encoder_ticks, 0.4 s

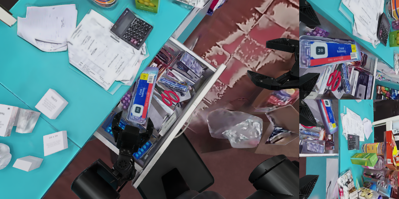R joints 25 -22 -73 -151 -5 72 89, 266 -440 203, 75 32 -58, 38 -93 -2, 103. L joints -8 31 -46 -140 41 65 29, 327 -53 -19, 56 -52 -65, -72 -69 -8, 103. Camera 264 -71 753, 11 -8 -99, -54 -84 1
2335,1794,1220,326,1994,2865,3060,103,1959,2406,1529,455,2516,2784,2373,103

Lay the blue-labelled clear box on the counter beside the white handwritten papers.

2335,1794,1220,326,1994,2865,3060,103,1953,2399,1519,466,2511,2780,2372,103
